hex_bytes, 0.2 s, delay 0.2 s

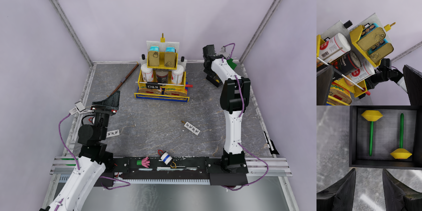R 331 781 668, 49 74 46, 67 1 -74, 30. L -214 556 365, 10 -29 95, 45 -84 -31, 84. Camera 857, -3 87 49, 100 3 0

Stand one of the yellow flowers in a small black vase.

82E7C58AE83F80A7E0BD3800800800800800800015
